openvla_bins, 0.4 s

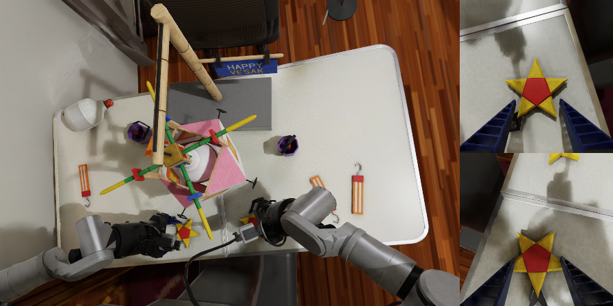R 78 219 857, -38 33 86, -38 -91 18, 67. L -170 261 896, 61 15 78, -12 99 -9, 65. Camera 903, -19 -11 -98

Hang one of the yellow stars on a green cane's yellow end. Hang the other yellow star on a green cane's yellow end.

125 130 134 128 128 128 168 133 129 134 128 128 128 162
